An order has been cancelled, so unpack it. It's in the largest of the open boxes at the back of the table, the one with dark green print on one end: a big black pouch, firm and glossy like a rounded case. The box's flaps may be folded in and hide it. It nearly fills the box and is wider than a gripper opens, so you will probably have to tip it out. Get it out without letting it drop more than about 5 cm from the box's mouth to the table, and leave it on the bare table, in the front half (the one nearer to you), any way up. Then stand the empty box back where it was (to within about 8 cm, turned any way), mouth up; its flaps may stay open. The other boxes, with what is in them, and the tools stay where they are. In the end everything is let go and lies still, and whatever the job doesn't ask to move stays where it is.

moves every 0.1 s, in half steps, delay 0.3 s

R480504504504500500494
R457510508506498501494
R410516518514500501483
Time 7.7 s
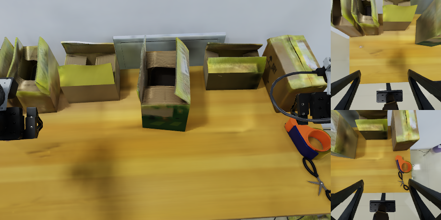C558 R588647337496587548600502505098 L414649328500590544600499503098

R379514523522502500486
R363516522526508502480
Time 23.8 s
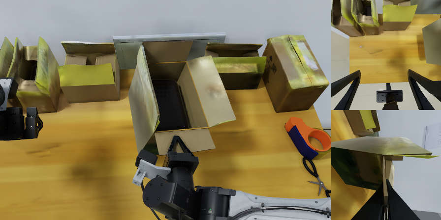C558 R506659326493519598519404520002 L414649328500590544600499503098

R486558459465418531498 L519516490500500482493
R480558458461416533498 L542534476499502462480
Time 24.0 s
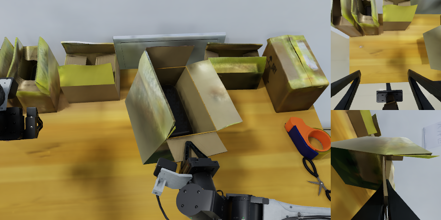C558 R515659321476520595526407526002 L414649328500590544600499503098

R472558453457412534498 L559540465503502444483
R465558445453408536498 L574542458506504432475
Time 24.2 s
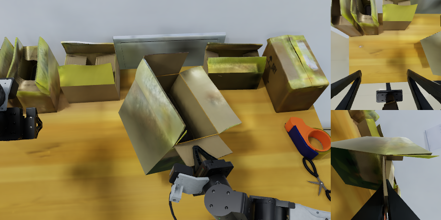C558 R519661319463523590530411535002 L415650328501591542600497503093

R460562434446404537498 L584538461509504426482
R458562426442402539498 L588538464511506423474
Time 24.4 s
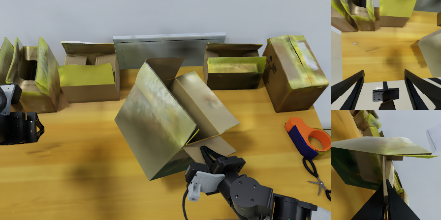C558 R524663320451524584534417543002 L417654326509591540599488504079

R463560422436400542498 L590536464511506421482
R467560419430400546498 L590534464511506419475
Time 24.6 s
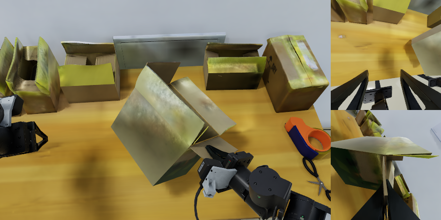C558 R526665321441525577536424553002 L421659322523589539596472506062

R472560413423398549498 L587530466513506421483
R474562411415402551498 L585524467515506425476
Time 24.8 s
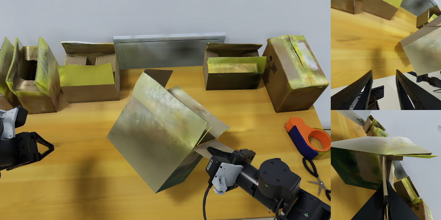C558 R527667321434527570536429561002 L425663319535585540591459507049

R478564408407404554498 L581520469516506431484
R478558406411414550498 L575512473517506445493
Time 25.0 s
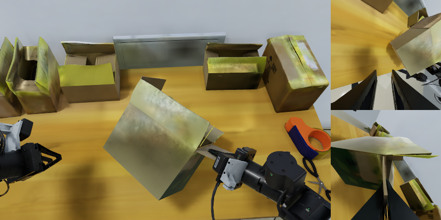C558 R528671321424529558534441573002 L433670314555574539578438509028

R478546406419422547498 L570508476516504455500
R476526406440432541498 L566504478513502471500
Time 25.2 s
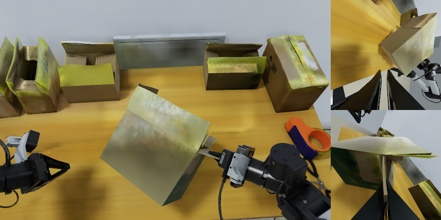C558 R529675321417530547531453583002 L439674311567563539565425509011

R476508409459442532498 L567504474504500478500
R479500418469450527498 L554502475498498482500
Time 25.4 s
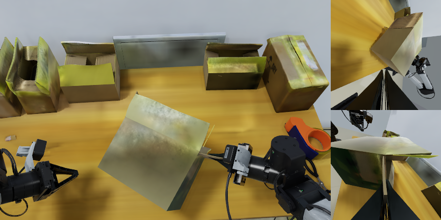C558 R529679321411530535527470592002 L443677309574553540556417506005

R483506426474458522498 L542504478489496483500
R486508432476460520498 L526504484487496485500
